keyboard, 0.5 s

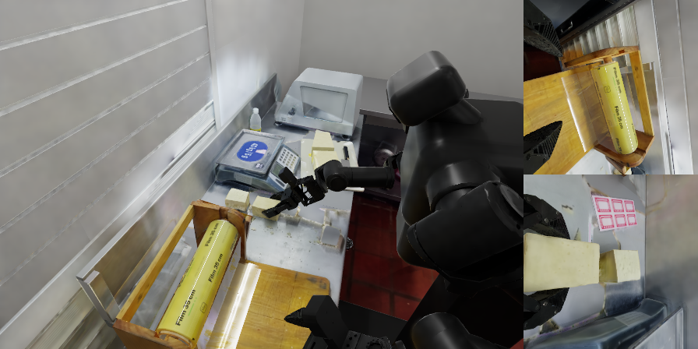R 24 860 887, -73 64 24, 31 0 95, 64. L 19 629 267, -68 59 44, 56 2 83, 95. Camera 888, 1 61 79, 100 -1 0

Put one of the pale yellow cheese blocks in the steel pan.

R> a1 r79 w14 x12
